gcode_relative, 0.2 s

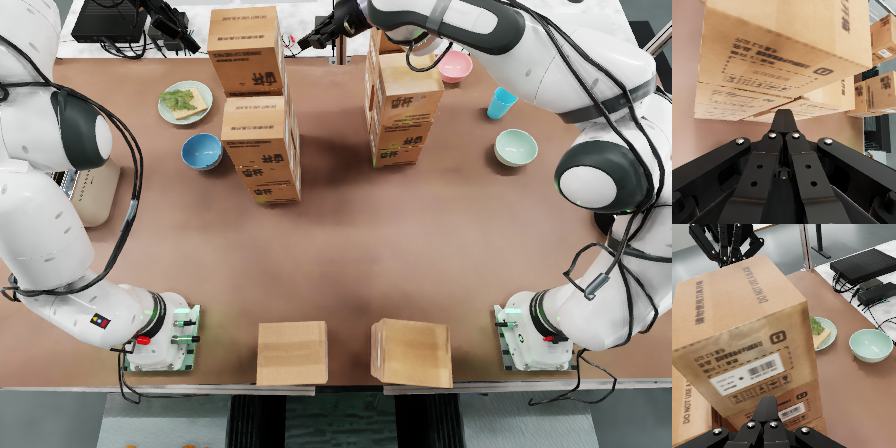R 584 99 438, 11 80 -58, 94 -27 -20, 0. L 571 357 444, -37 -59 -72, -87 -7 49, 1. Camera -96 15 1025, 36 1 -93, 0 -100 -1

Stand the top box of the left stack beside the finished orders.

T1 G91 G1 X-1.6 Y-0.6 Z1.1
T2 G91 G1 X0.0 Y-0.4 Z-0.4 A0.0 B0.0 C0.0 S0.0
